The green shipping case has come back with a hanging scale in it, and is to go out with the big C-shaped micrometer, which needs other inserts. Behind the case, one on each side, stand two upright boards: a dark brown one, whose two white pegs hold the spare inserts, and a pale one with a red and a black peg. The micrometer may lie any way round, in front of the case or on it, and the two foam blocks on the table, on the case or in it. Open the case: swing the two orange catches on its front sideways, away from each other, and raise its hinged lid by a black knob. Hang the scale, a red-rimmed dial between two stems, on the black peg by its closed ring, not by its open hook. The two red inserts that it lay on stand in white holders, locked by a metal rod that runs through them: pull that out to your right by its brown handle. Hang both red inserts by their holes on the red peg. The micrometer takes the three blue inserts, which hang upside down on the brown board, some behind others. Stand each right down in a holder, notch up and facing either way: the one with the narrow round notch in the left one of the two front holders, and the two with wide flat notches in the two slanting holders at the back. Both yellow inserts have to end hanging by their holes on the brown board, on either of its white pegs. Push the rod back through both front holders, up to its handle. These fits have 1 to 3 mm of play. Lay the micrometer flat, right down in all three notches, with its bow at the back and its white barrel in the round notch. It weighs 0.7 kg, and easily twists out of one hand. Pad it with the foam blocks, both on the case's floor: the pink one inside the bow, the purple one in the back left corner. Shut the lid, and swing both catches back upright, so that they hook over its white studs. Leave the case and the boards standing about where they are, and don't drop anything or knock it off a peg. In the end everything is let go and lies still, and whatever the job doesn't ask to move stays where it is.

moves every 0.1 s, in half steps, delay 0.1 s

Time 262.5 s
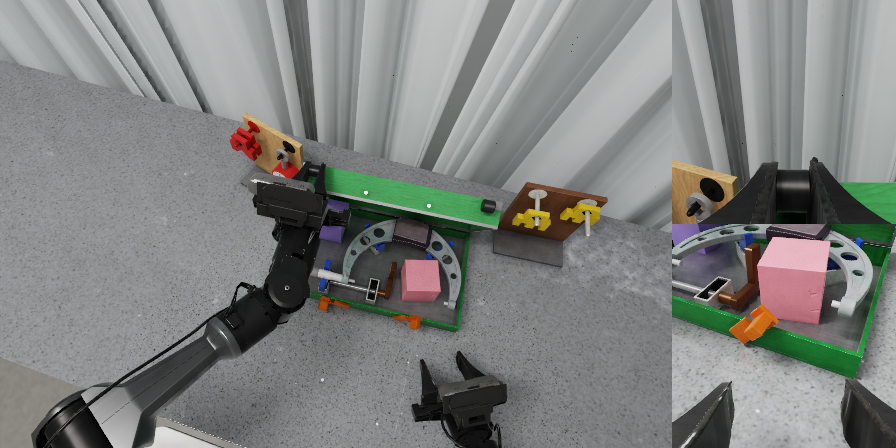C563 R547689282485542589598499517057 L494642345523509597597501477018

L479552429488498503490
L480556431488498503490
L481562435488498503490
L481566437488498503490
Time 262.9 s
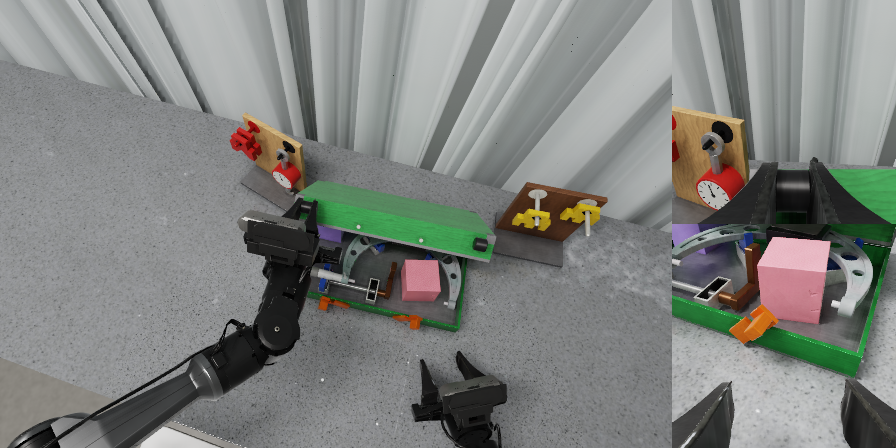C563 R547689282485542589598499517057 L491648334522515596597501477018

L482570441488498503490
L483574444488498503490
L485578450488498503490
L486582454488498503490
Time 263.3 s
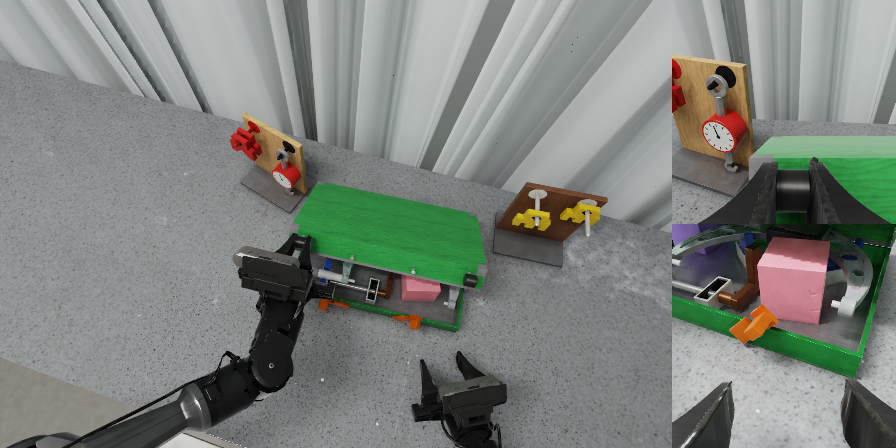C563 R547689282485542589598499517057 L488659322522522595597501477018

L487586458486498504490
L488590462486498504490
L489594468485498506490
L490600470485498506490
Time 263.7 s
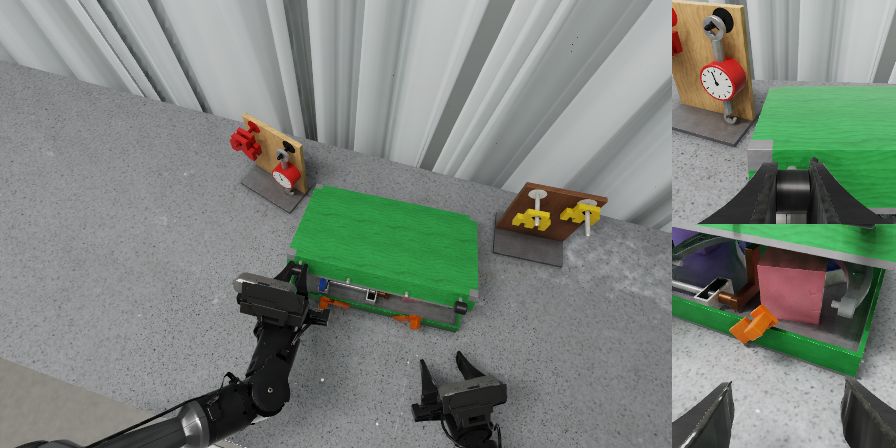C563 R547689282485542589598499517057 L486670315522530593597501476018

L492596477487496506490
L493596481489496505490
L494582487491496505490
L494572491493496504490
